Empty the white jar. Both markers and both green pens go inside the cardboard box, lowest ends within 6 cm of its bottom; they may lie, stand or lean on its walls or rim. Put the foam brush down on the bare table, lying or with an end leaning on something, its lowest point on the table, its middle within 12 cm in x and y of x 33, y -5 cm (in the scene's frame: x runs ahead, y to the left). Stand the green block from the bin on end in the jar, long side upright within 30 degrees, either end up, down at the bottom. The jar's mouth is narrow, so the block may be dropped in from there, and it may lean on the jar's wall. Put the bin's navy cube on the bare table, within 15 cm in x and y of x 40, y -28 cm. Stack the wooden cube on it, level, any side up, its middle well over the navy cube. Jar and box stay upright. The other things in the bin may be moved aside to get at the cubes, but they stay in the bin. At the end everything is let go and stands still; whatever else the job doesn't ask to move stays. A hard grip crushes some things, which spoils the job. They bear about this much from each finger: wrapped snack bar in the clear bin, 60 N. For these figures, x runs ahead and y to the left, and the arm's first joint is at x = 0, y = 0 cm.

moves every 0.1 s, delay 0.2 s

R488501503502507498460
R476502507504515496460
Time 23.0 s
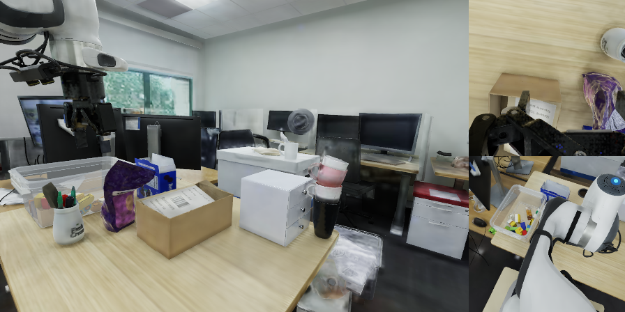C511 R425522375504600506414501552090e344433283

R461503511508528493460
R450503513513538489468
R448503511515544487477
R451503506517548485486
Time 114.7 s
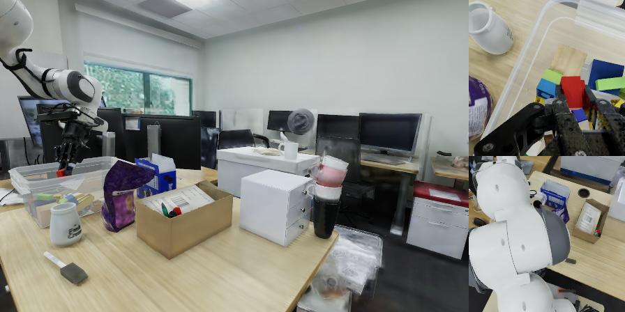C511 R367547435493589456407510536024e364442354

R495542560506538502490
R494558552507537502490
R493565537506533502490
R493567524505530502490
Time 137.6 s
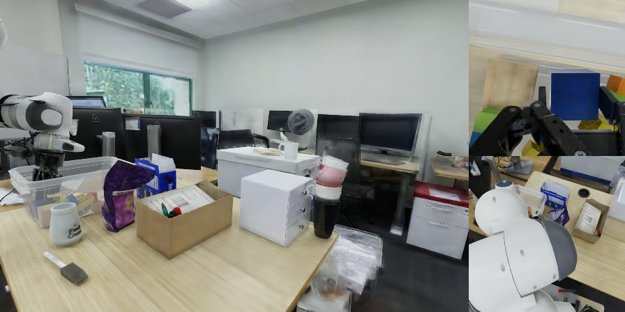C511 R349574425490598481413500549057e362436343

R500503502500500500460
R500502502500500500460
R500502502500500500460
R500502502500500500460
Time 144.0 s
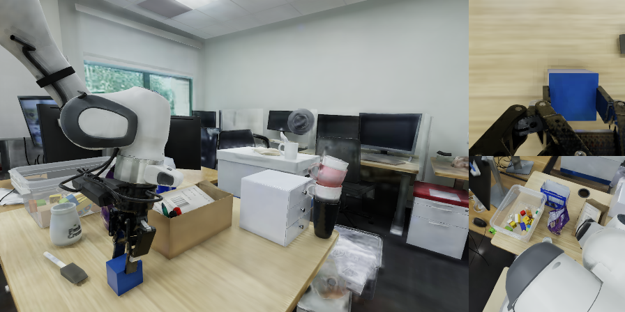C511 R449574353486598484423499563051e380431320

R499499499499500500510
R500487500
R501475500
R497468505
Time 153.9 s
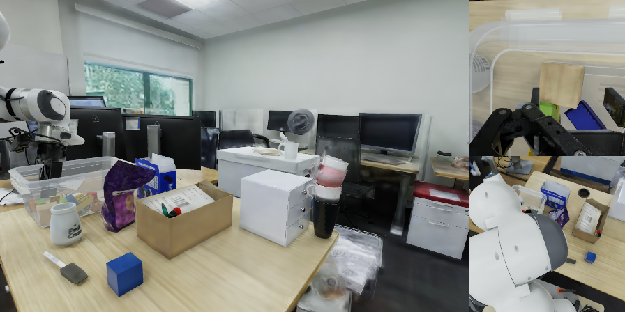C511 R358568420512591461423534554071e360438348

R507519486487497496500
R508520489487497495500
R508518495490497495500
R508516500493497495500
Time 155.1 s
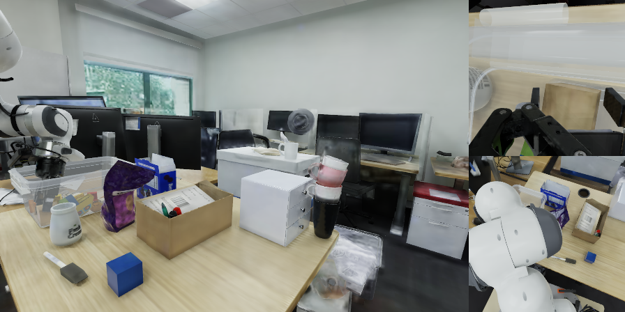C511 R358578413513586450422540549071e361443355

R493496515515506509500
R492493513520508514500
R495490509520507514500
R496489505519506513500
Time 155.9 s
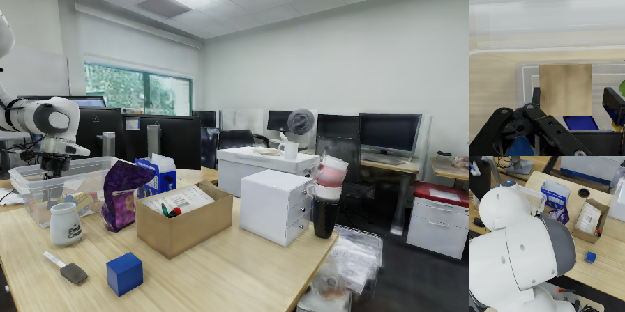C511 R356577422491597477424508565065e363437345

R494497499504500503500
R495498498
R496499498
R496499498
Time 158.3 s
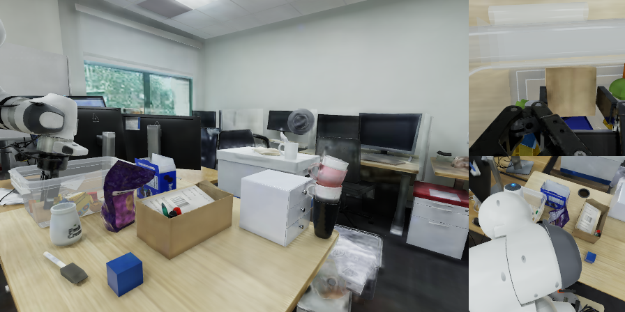C511 R354575422485598484425499566054e363435341

R500500500500500500460
R500500500500500500460
R500500500500500500460
hold
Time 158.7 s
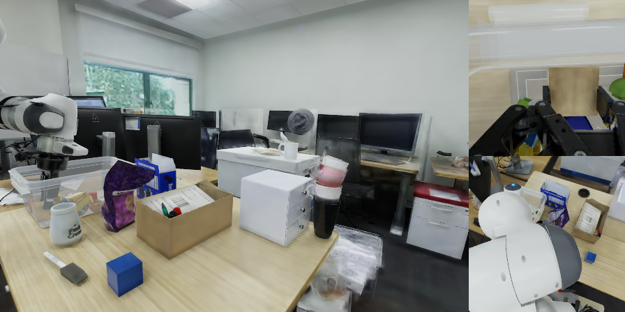C511 R354575422485598484425499566051e363434340

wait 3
R499487501
R499473501
R499455501
R498442500
R505427498
R511417496
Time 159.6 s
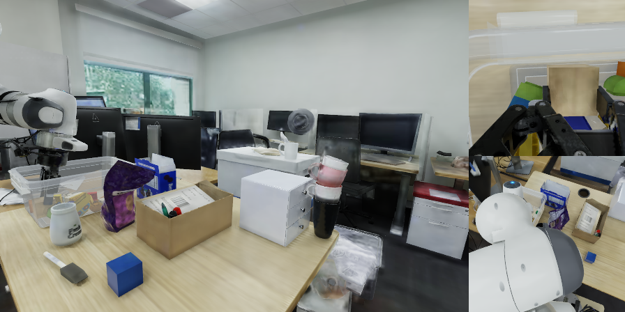C511 R354568423486598486425499566051e362432335

R527413491
R541412487
R555419480
R564426475
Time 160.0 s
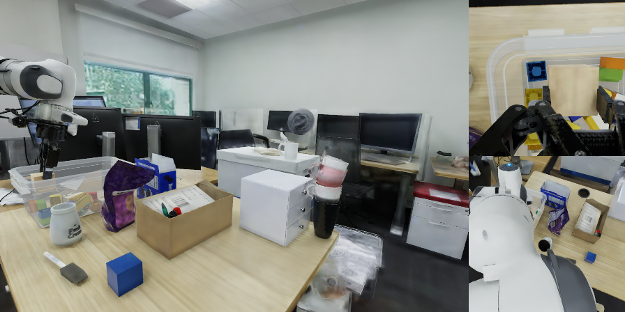C511 R359545422485598486425498566051e360429322

R572436469
R576443465497499498490
R580452460497498497490
R581457457497498497490
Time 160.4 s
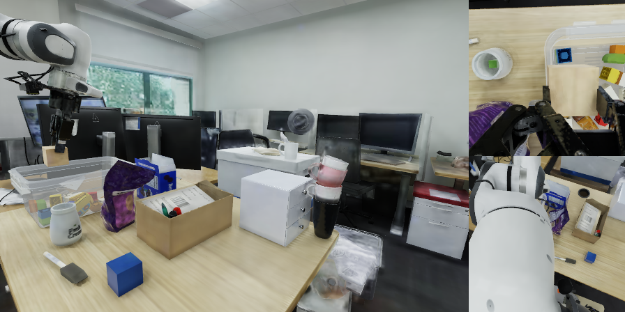C511 R378524414483598487425496566051e360428310

R582465452496498497490
R582470449496499497490
R581479444496499498490
R581485441496499498490
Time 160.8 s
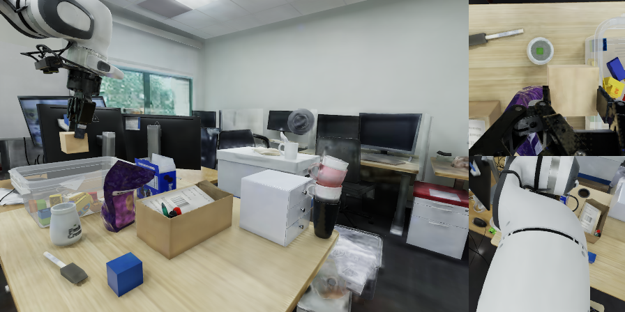C511 R398515403484598487424496565051e360427304

R578496437496499498490
R576504435496499498490
R570518433496499498490
R566529432496499498490
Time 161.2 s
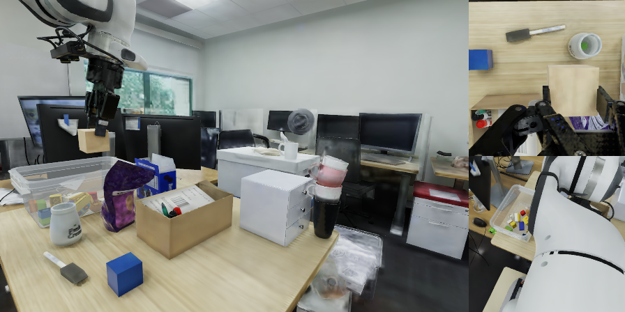C511 R421512387484598487424496565051e360428300

R559546437496499497490
R554558442497499497490
R543571453496499497490
R536579461496498497490
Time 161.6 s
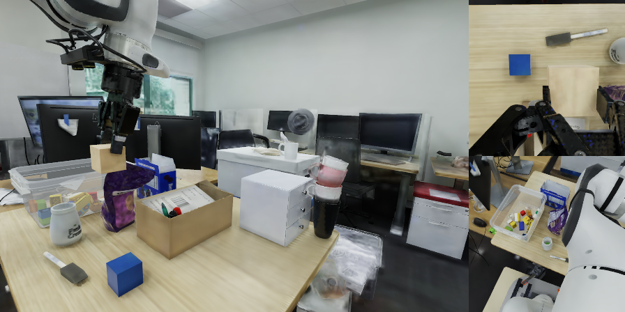C511 R439520367484598487424496565051e362428299

R526575472496498497490
R520567481496498498490
R516552488496499498490
R514540492496499497490
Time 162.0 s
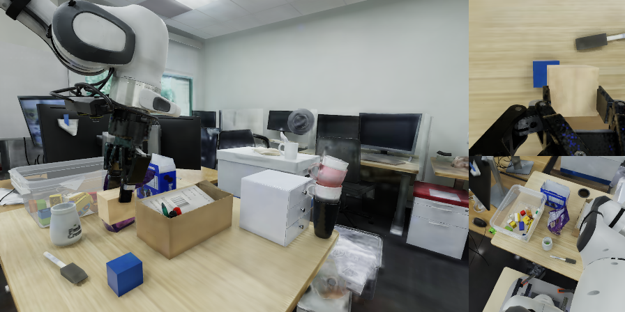C511 R447545356484598487423496564051e367428303

R513524495497499497490
R512513496497499498490
R511505497498500498490
R511501497
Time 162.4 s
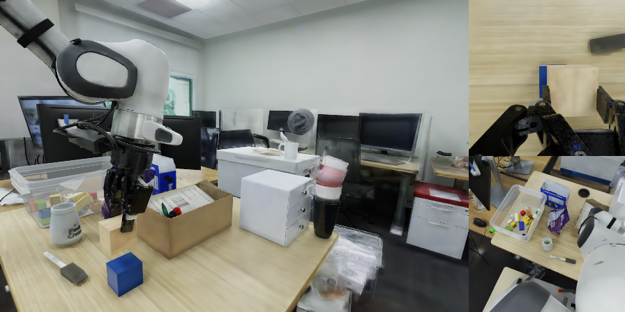C511 R448554355485598485423497564051e371428308

R511500497
R511500497
R510500497
R508500498
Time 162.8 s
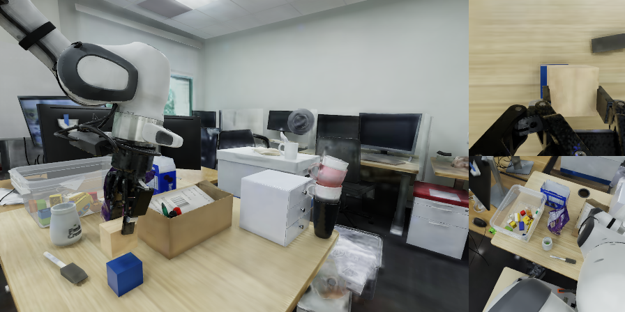C511 R448555355485598486423498564051e371428308

R507500499
R505500499
R503500500
hold
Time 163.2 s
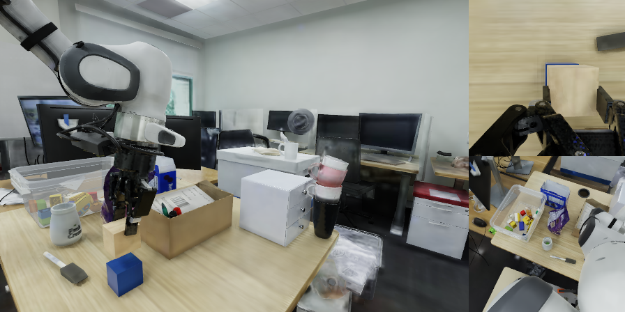C511 R450555354486598485423499564051e372428309

hold
hold
R498499500
R498499500
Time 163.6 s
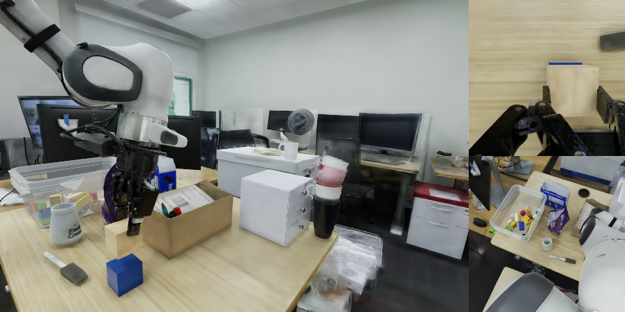C511 R451555354486598484423500564051e373428310

R498499500
R498499500
R498499500
R498499500
R498499500
R498499500
R498499500
R498499500
R498499500
R498499499
R498507500501500501490
R497515500501500502490
R497519500
R499522501
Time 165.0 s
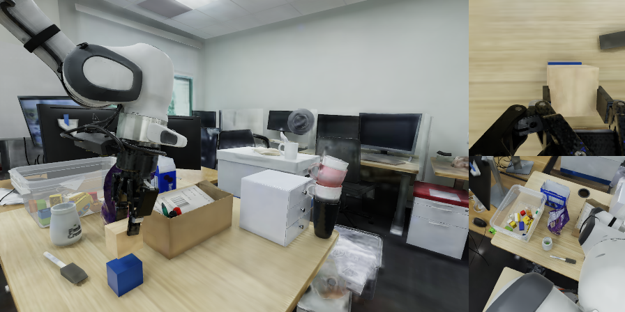C511 R451555354486598484423500564051e373428310

R501522503
R502520504503499501490
R502516505503499501490
R502512505504500501490
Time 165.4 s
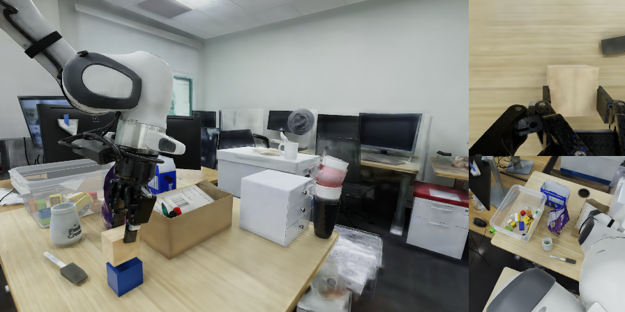C511 R450559353485597482423500564051e374429311

R502509506504499501490
R501508506504499501490
R501508505504499501490
R501508505504499501490
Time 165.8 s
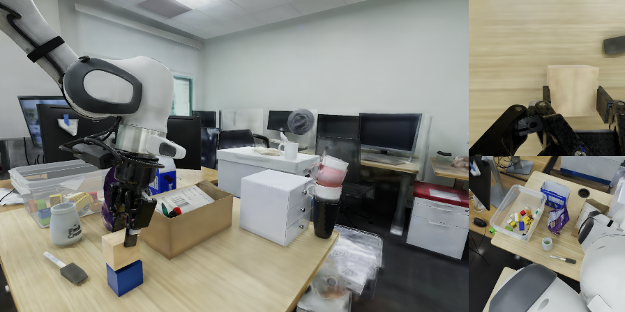C511 R450560353485597482423500564051e375429313

R501507504503499501520
R501505502502500501520
R501503501501500500520
R501501501500500500513
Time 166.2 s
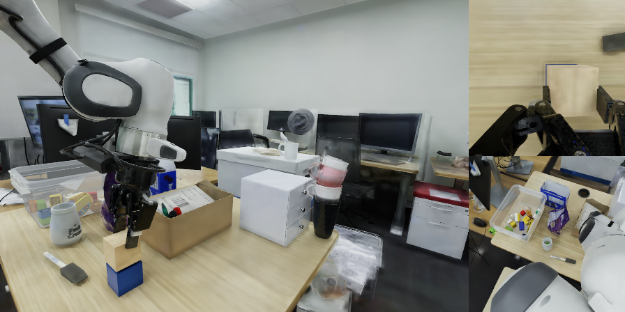C511 R450562354485598485423497564057e375429313

R501484501500500500505
R501468501
R500441500499500500500
R497418497498500499500
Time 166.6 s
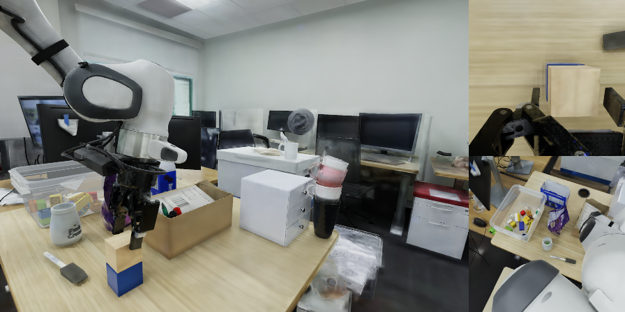C511 R451561355485598486423497564071e374429312

R495412493
R494415489497501497500
R492439486496501497500
R492461484495502498500
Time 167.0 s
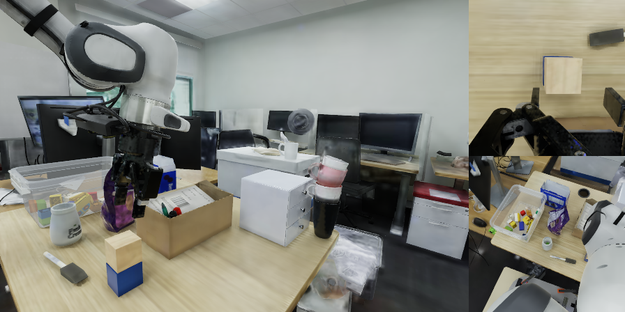C511 R451541356485598488422495562071e369428305

R494480485494502498500
R496490487493502499500
R497494489493502499500
R498494489494502499500
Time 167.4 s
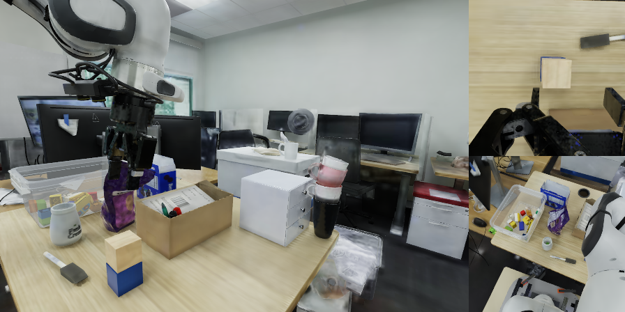C511 R450532355486598489422495562071e364428299

R498494490494502499500
R499494489494502499500
R499494492495502499500
R500494494497502499500
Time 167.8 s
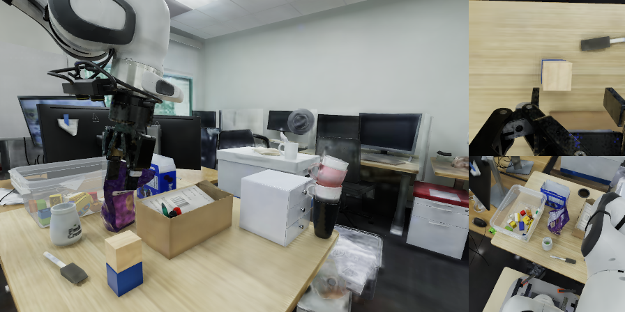C511 R449532354485598486422497562071e364428299

R501495497
R501496498
R500498499
hold
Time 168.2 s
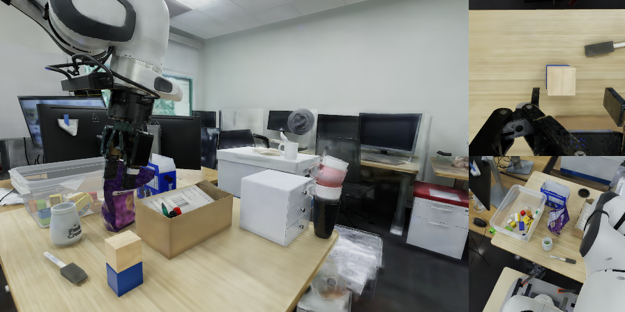C511 R449531352486598484423500564071e364428299

hold
hold
hold
hold
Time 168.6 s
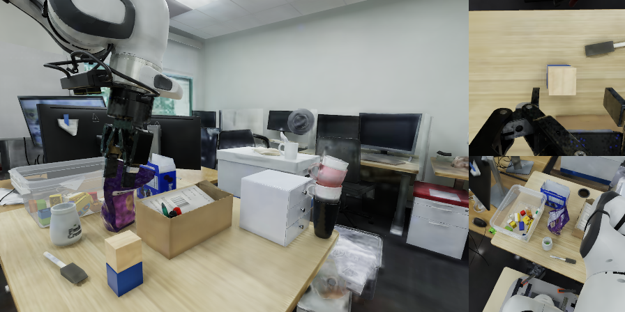C511 R449531352486598484423500564071e364428298

hold
hold
hold
hold
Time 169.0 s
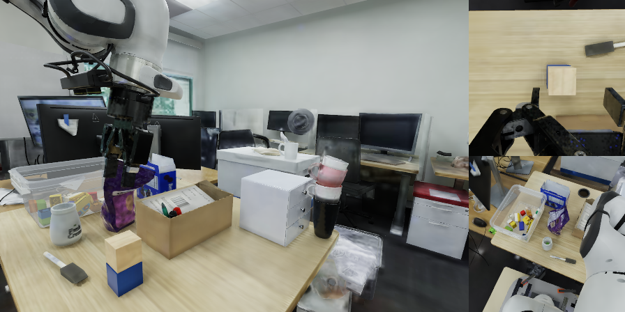C511 R449531352486598484423500564071e364428298

hold
hold
hold
hold
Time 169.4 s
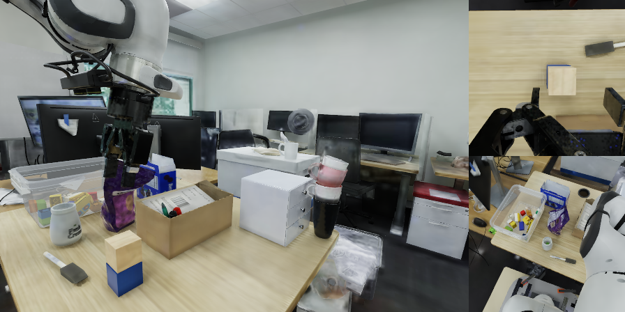C511 R449531352486598484423500564071e364428298

hold
hold
hold
hold
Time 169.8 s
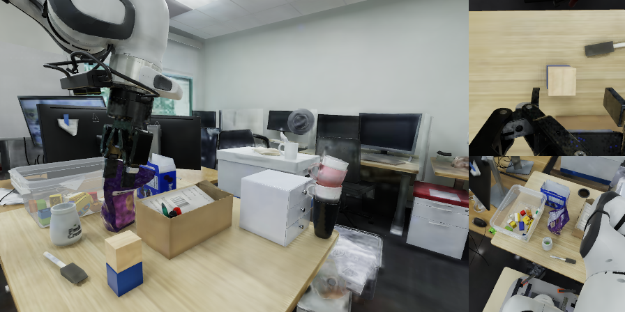C511 R449531352486598484423500564071e364428298

done
